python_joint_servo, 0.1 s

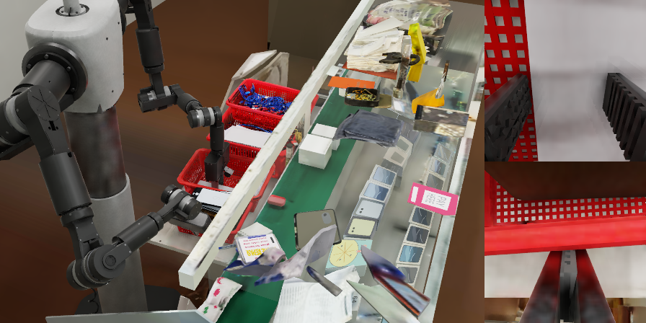R joints -56 54 22 -105 52 60 -15, 359 -166 56, 13 45 -88, 96 -27 0, 0. L joints -97 -97 149 -96 -5 102 -50, 376 108 20, 0 -7 -100, -17 -98 7, 45. Camera 697 -1509 1366, -11 79 -60, 99 14 0
right.servo_j([-0.977, 0.943, 0.390, -1.836, 0.903, 1.041, -0.255])
right.gripper.move(0.000)
left.servo_j([-1.695, -1.692, 2.592, -1.677, -0.081, 1.787, -0.871])
left.gripper.move(0.045)

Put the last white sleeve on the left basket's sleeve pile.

right.servo_j([-0.979, 0.940, 0.391, -1.841, 0.903, 1.034, -0.255])
left.servo_j([-1.690, -1.705, 2.592, -1.670, -0.068, 1.786, -0.896])
left.gripper.move(0.034)
